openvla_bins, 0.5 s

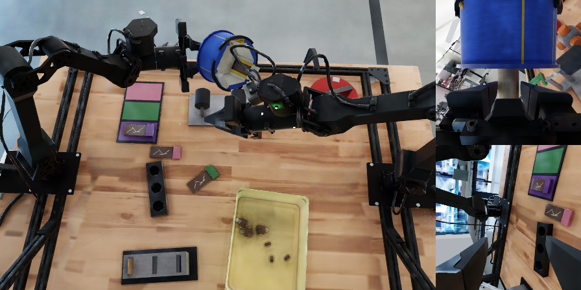R -7 -49 728, -90 6 43, 43 18 88, 51. L -19 -238 843, 97 -13 21, -1 85 53, 30. Camera 863, -1 -37 -93

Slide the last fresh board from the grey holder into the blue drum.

104 172 124 174 120 105 168 128 128 128 128 128 128 0
